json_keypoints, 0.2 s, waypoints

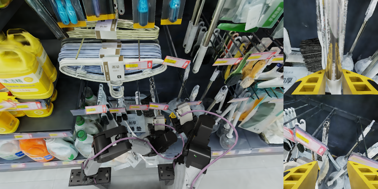R 192 -212 585, 91 21 -36, 31 -92 24, 43. L 256 -156 388, 96 -13 -23, -9 -98 18, 21. Camera -161 -26 1245, 57 -3 -82, -6 -100 0
{"right": {"points": [82.5, -237.4, 627.9, 182.2, -183.4, 577.5, 201.3, -241.1, 592.4]}, "left": {"points": [140.2, -140.2, 415.3, 254.2, -175.7, 391.4, 257.8, -135.4, 384.0]}}

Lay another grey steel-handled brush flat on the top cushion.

{"right": {"points": [82.6, -237.5, 627.8, 181.9, -182.9, 577.3, 201.5, -241.5, 592.5]}, "left": {"points": [142.0, -141.1, 417.8, 257.6, -164.9, 393.9, 259.1, -145.3, 390.0]}}
